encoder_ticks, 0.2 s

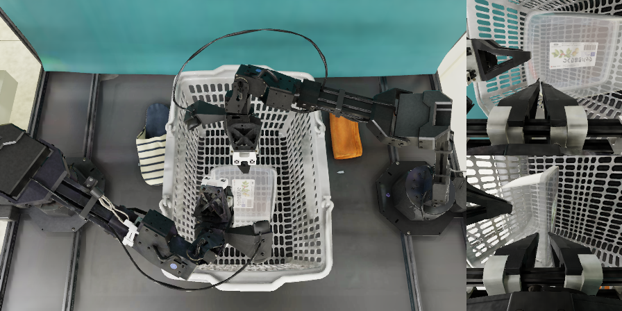R joints -16 27 -28 31 100 -13, 21 -5 208, -53 -3 -85, 85 -1 -53, 9. L joints -28 14 -1 50 87 -29, -47 34 221, 73 -27 -63, -66 -1 -75, 0. Camera -239 21 953, 35 0 -94, 1 -100 0
1868,2358,1734,2402,3190,1905,9,1730,2212,2036,2622,3035,1720,0

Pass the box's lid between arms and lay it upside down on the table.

1863,2364,1729,2422,3190,1892,0,1731,2226,2069,2624,3017,1687,0
